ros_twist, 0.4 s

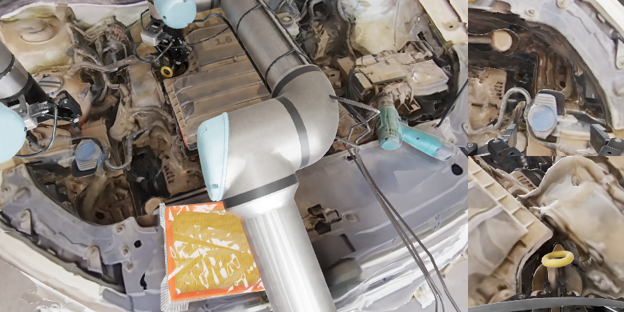R 767 71 78, 0 1 -100, 44 90 1, 11. L 460 290 164, 6 -3 -100, -40 91 -5, 86. Camera 45 -94 761, 52 -1 -86, 0 -100 0

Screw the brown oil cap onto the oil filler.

right_twist: {linear: {x: -0.004, y: 0.003, z: 0.002}, angular: {x: 0.01, y: -0.01, z: -0.67}}
right_gripper: {position: 0.000}
left_twist: {linear: {x: 0.000, y: 0.000, z: 0.000}, angular: {x: 0.00, y: 0.00, z: 0.00}}
left_gripper: {position: 0.086}
